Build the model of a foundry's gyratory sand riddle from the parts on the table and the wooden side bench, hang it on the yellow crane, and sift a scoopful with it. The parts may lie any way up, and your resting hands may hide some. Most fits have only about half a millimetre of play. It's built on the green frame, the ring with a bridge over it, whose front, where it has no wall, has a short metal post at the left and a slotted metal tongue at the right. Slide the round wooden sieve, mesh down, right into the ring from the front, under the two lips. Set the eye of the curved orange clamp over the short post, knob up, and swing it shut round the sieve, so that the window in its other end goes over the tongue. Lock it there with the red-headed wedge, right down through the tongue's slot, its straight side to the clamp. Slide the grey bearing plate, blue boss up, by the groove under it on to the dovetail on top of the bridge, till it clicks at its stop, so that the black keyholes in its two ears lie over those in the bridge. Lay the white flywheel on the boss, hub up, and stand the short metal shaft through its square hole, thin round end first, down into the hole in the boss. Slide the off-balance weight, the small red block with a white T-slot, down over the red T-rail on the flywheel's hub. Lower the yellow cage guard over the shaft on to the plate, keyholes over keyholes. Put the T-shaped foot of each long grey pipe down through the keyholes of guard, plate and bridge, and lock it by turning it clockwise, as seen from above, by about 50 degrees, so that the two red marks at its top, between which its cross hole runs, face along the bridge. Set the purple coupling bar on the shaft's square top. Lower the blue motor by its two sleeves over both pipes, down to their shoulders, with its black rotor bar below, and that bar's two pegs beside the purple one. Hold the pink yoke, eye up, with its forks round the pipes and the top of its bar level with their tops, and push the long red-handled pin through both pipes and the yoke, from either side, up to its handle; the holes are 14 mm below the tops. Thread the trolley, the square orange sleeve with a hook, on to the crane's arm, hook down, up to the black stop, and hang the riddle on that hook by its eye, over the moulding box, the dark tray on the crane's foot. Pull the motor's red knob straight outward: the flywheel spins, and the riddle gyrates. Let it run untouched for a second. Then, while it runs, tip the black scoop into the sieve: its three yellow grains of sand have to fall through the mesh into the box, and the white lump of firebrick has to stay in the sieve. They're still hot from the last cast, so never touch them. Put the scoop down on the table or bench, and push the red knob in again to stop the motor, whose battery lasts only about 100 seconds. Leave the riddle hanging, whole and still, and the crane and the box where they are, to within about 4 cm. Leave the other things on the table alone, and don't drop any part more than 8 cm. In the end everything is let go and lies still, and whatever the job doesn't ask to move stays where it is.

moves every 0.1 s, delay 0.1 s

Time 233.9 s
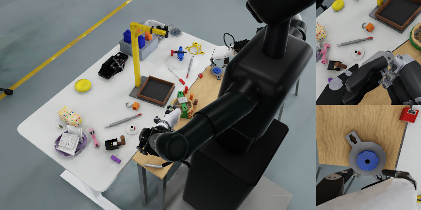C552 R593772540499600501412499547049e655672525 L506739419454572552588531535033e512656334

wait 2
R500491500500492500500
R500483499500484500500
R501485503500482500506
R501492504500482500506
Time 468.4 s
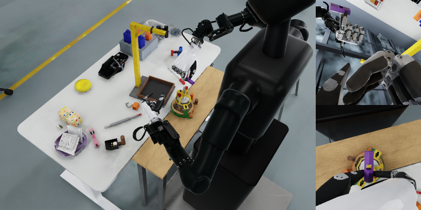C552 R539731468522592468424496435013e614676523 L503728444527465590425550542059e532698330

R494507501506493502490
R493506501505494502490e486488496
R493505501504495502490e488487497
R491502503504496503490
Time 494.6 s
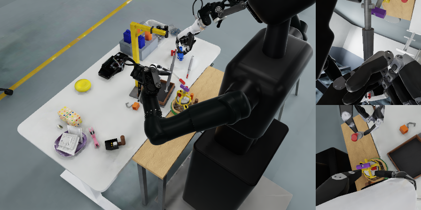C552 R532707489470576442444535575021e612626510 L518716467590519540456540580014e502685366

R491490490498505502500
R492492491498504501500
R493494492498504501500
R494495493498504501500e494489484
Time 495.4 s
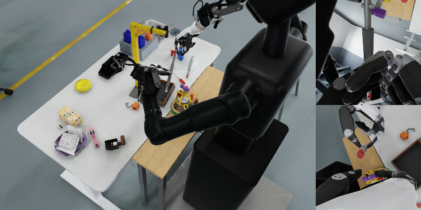C552 R528704484462572441454540579021e608620501 L518716467590519540456540580014e502685366

R496496495499503501500e496490483
R496496495499502501500e496488480
R494493494500500501500
R495495495499501501500
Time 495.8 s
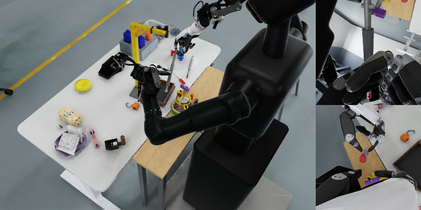C552 R527703482460570441457542580021e607617496 L518716467590519540456540580014e502685366

R496497496499502501500
R497497496499502500500e497491481
R497496496499502500500e496489478
R494493493501501502500
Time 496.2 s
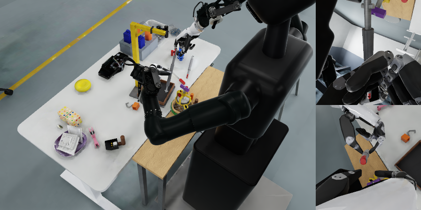C552 R527703481458569441460545580021e606616493 L518716467590519540456540580014e502685366

R496496495500502501500
R496496495499502501500
R496496496e498495486
R497497498e498495487
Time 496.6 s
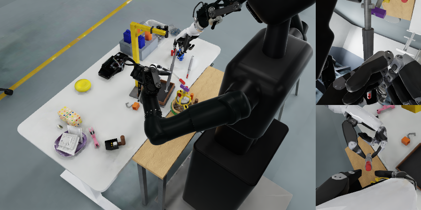C552 R525702479456568441462545581021e605614489 L518716467590519540456540580014e502685366

R498497497
R498498499
R499498499
R499498499
R499499499
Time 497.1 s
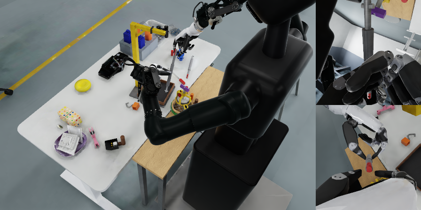C552 R525701479456568442462544581021e604613487 L518716467590519540456540580014e502685366

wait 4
R498502498
R497503497
R497505496
R497505497
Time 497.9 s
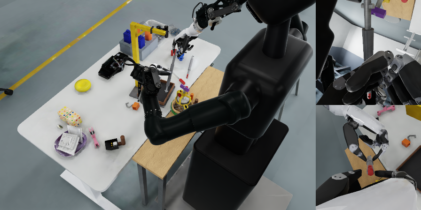C552 R524702478455568442461544581021e604614486 L518716467590519540456540580014e502685366

R498505497e494501492
R498505498e495500491
R498504497
R498503498
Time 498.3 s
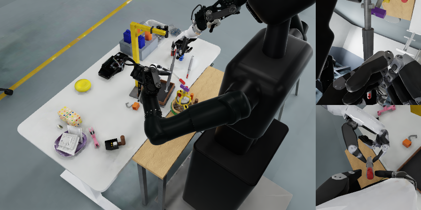C552 R523703477455568441461544581021e602614484 L518716467590519540456540580014e502685366

R498503498
R498504498
R499504498
R499504498
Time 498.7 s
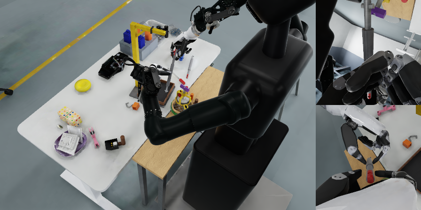C552 R522704476455568442461544581022e601615483 L518716467590519540456540580014e502685366

R498504497
R498505497
R498505498
R499504498
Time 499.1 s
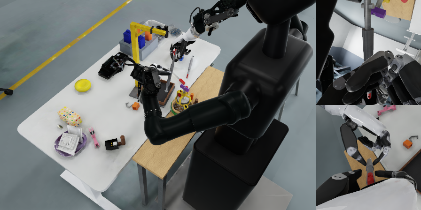C552 R521705475455568442461544581022e599615482 L518716467590519540456540580014e502685366

R499503499499500499476
R500502500499500499476
R501501499500500499493
R501501500500500500493
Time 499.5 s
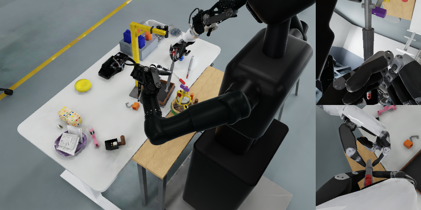C552 R521706474456568441462545581010e599616482 L518716467590519540456540580014e502685366

R501501500500500500493
hold
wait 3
L499499500500500500520
L499498499501500500520
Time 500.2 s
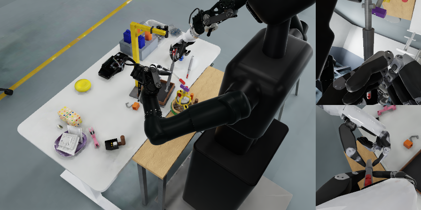C552 R521706474455568441461544581010e599616482 L518716467590519540456540580014e502684366

L492497496501500500513
L488496494e494482494
L487496494e494479494
L492497496
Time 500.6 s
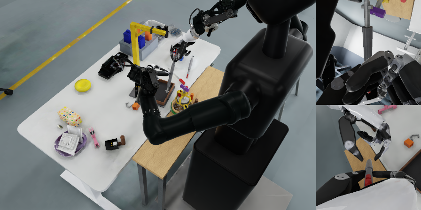C552 R521707474456568441462545581010e599616482 L514715466590518540456540580024e501682365

L496497497
L496497497
L494497497
L494497498e497488498
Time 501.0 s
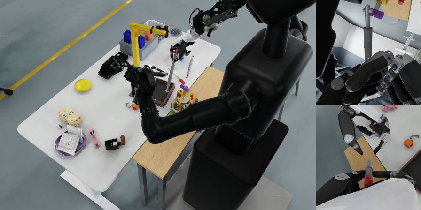C552 R521706474456568441462545581010e599616482 L511715464590519540455540580024e500679364

L494497498e497487498
L494497497
L497498498
hold
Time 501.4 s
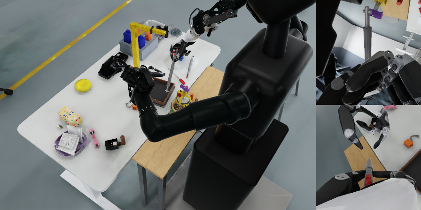C552 R521706474456568441462545581010e599616482 L509714463589519541455540580024e500675363

L502499500
L503498500
L503498500
L502499500
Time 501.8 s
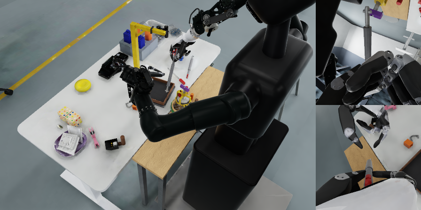C552 R521706474456568441462545581010e599616482 L508714463590519541455540580025e500675363

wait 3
R500501499501496503493
R500501499502493506493
R502503500502492506493
R501502501502491507493
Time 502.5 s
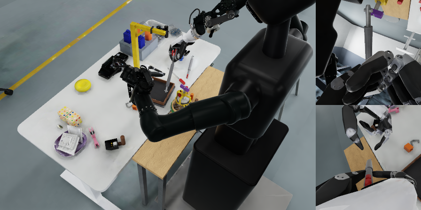C552 R521706474456566440453540579010e599616484 L509714463590518540456540581025e500675363

R502502501501495504493e503503513
R502502500e502503510
hold
hold
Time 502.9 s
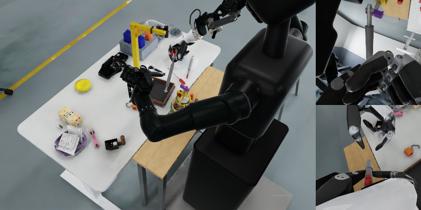C552 R521707474456565438447537576010e600617487 L509714463590518540456540581025e500675363

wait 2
L509483492499497494500
L519466485498495488500
L517469485498494486500
L513478489498493485500
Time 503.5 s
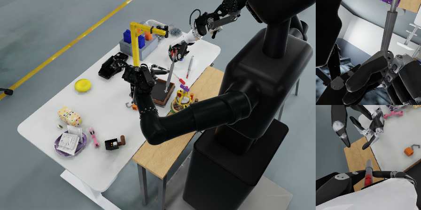C552 R521707474456565438447537576010e600617487 L514705460589507544458546578025e500672358

L511486491497492484500e502482486
L510488492497493484500e502480488
L508490493496493484500
L507491495497493484500
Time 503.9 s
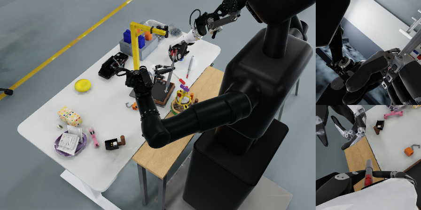C552 R521707474456565438447537576010e600617487 L519698456584487553463559572025e501666352

L507494495497493484500
L507496495496493483500
L507498495496493483500e503490492
L507498495496493483500e503489492
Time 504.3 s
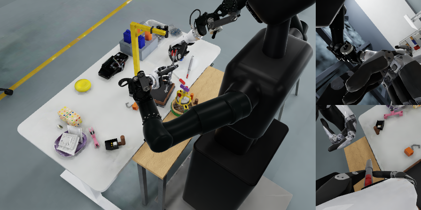C552 R521707474456565438447537576010e600617487 L523694455572469562473570566025e503665348

L506498496497493484500
L506498497497493484500
L505500497496493483500
L505501498497493483500
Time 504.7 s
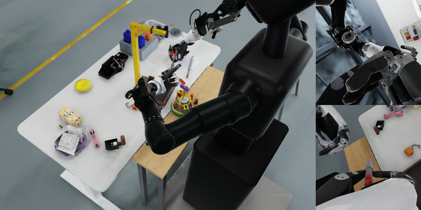C552 R521707474456565438447537576010e600617487 L525693453556456570485578561025e504663345

L504502498497493483500
L504503498496493483500
L504504499496493483500
L504504499497493483500
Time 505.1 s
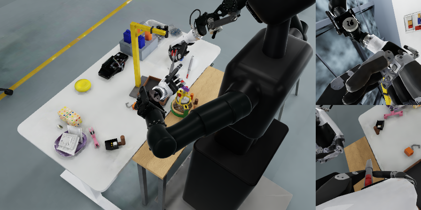C552 R521707474456565438447537576010e600617487 L527693453536447577499582557025e505664343

L504505499497493483500
L503507500497493483500e501501499
L503508500497493483500e500502500
L503507501497493483500
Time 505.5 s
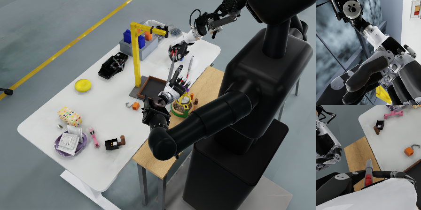C552 R521707474456565438447537576010e600617487 L528694453513444582514583555025e506666342

L504507501497494482500
L503509502497494482500
L502510503497493483500
L502511503497493483500
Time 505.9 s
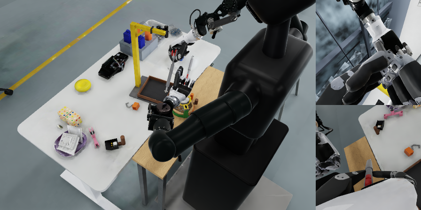C552 R521707474456565438447537576010e600617487 L528697454490446584529579554025e506668342

L502512503497494482500
L502513503497494482500
L500514504497494482500
L499515505497494482500
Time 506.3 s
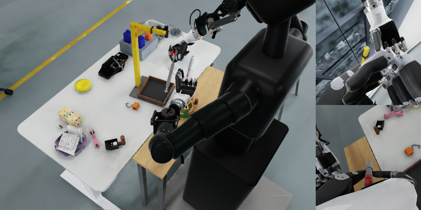C552 R521707474456565438447537576010e600617487 L527702455469455584544572554025e506673343

L497519507497493483500
L496522508497493483500
L495521508498495487500e505523506
L495518507499497493500e505519505
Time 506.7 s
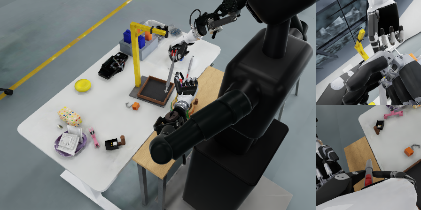C552 R521707474456565438447537576010e600617487 L525709458451468581554562557025e507680345

L495515505500498495500
L496511504500499496500
L497508504500499497500
L498507504500499498500
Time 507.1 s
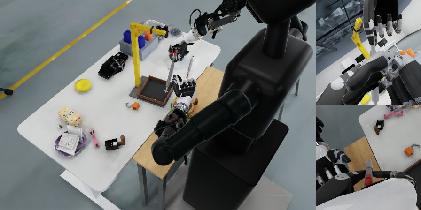C552 R521707474456565438447537576010e600617487 L523715459447473580557558558025e508686347

L498506503500500498500
L498506503500500497500
L498506503
L499505503500499498500
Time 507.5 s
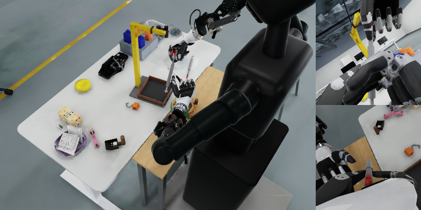C552 R521707474456565438447537576010e600617487 L522718461445475580558557558025e509687348

L499503502
hold
hold
hold
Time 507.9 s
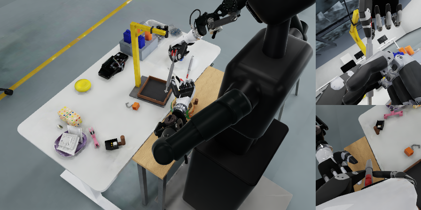C552 R521707474456565438447537576010e600617487 L522719461444475579559556559025e509688349

hold
L496498504
L493497507500501499500
L493497509
L494497509
L495497507
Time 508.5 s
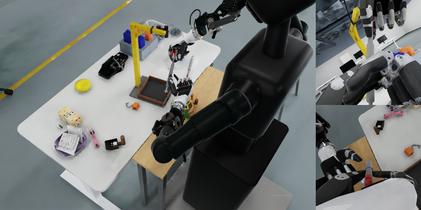C552 R521707474456565438447537576010e600617487 L519718464444476579559555558025e508689350

L497498504
L498499504
L498498506
L497497506
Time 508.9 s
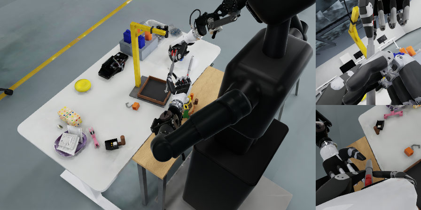C552 R521707474456565438447537576010e600617487 L518717466444476579559555558025e508689352

L497498506
L498499503500501500472
L500499501500501500472
R501500502 L500499500500500500490
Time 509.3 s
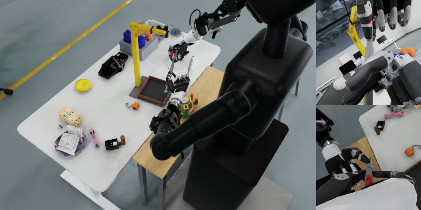C552 R521707474456565438446537576010e600617487 L517717467444476580560555558014e507689353

L500499500500500501490
L500499500500500501490
hold
hold
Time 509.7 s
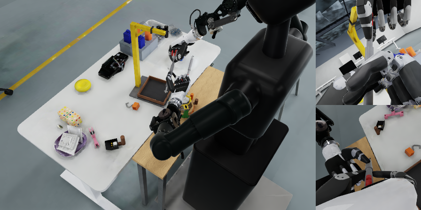C552 R521707474456565438446537576010e600617487 L517717467445476580560556558014e507689353

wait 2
R501500500500500500519
R501500499500500500519
R505494505500500500512
R508486509
R509481513
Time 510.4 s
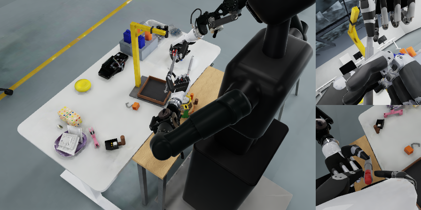C552 R523706476457565438447537576019e602616488 L517717467445476580559556558014e507689353

R509480513e521493513
R504487507e514497510
R500493500
R499498497
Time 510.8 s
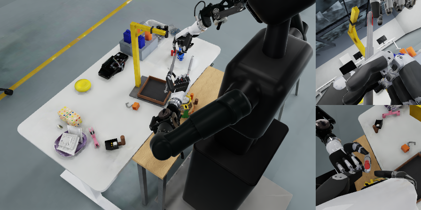C552 R526701481456565438447537577019e608614491 L517717467445476580559556558014e507689353

R499498496
R499498496
R499498496
R499499498
hold
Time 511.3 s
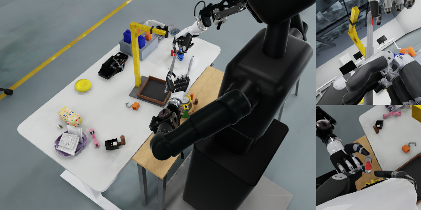C552 R526700480456565438447537576019e608613491 L517717467445476580559556558014e507689353

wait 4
L500500501501499500490
L500499502502498500490
hold
hold
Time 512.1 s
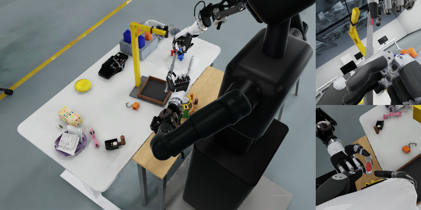C552 R525700480456565438447537576019e608613491 L517716468444475579559555560014e507689353

hold
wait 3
R499501498500501499500
R498501497500503498500
R498502497500504497500
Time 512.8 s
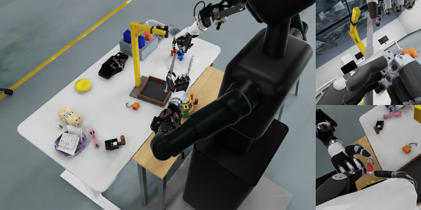C552 R525700479456565438448538577019e608613491 L517716468443474578558555560014e507690353

R498501498500503498500
hold
hold
hold
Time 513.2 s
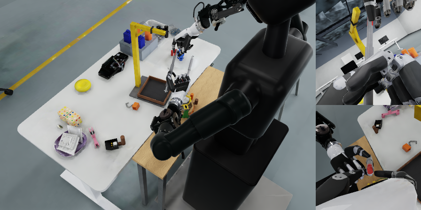C552 R525701479456566439451539578019e606614490 L517716468443474578558555560014e507690353

hold
R499502498501499501500
R497504496501498502500
R498506495501497501500
R500505497
R499505497500498500500
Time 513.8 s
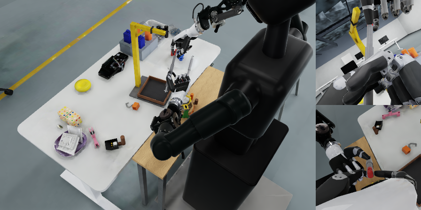C552 R523702478456566439449537577019e605614489 L517716468443474578558555560014e507690353

R498505497
R498505497500499501500
R498504497
R500505496
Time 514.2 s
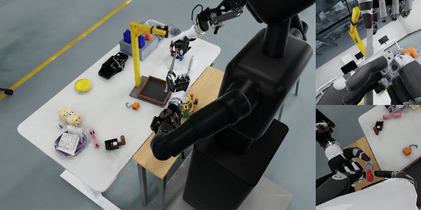C552 R522703476456565439447536577019e604615489 L517716468443474578558555560014e507690353

R500505497500499500500
R499505497
R499505498
R499504497
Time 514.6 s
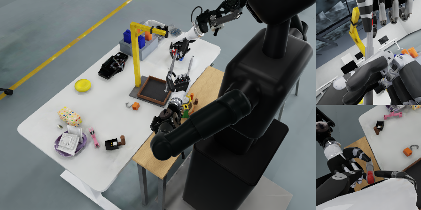C552 R522704475456565438446536576020e603616489 L517716468443474578558555560014e507690353

R499504497
R498504497
R498504497
R499504497e497505506
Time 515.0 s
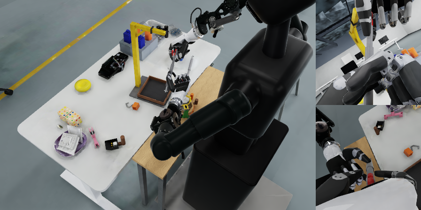C552 R521705474456565438446536576020e602616489 L517716468443474578558555560014e507690353

R500503499500500500477e499505507
R501502502500501499477
R501501501500500499493
R501501501500500500494
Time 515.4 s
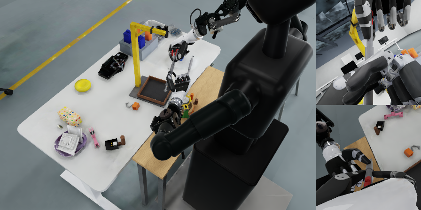C552 R521706473456566438446535576010e601617490 L517716468444474578558555560014e507690354

R501501501500500500494
hold
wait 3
L499499499500500500520
L499498499500500500520
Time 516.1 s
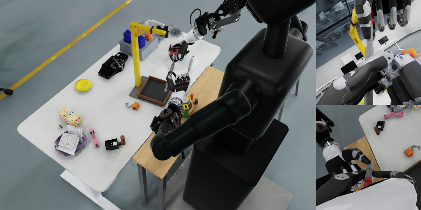C552 R521706473456565438446535576009e601617490 L517716468444474578559555560014e507690353

L503500493501500500513
L509501489
L512503488
L508502493
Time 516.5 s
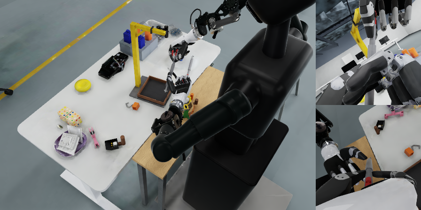C552 R521706474457566438446536576009e601617490 L518717465443474578558554561025e508689352

L506502494
L506501494
L507501493
L506501493
